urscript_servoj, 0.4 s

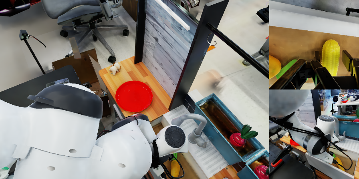R joints -50 76 24 -97 -40 161 -17, 531 -161 35, 6 23 -97, -24 95 21, 45. Camera 295 -386 972, 26 50 -83, 89 -46 0
servoj([-0.8755, 1.3325, 0.4150, -1.6924, -0.7052, 2.8181, -0.2917])
rq_move(122)

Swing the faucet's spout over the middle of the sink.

servoj([-0.9177, 1.1201, 0.4113, -1.9059, -0.7047, 2.9067, -0.2043])
rq_move(63)
